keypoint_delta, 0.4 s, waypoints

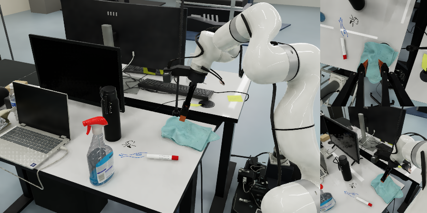R 107 708 1168, -25 97 -5, 19 10 98, 43. Camera 803, 0 49 87, 100 0 0

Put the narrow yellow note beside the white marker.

R588518650443482521453480528
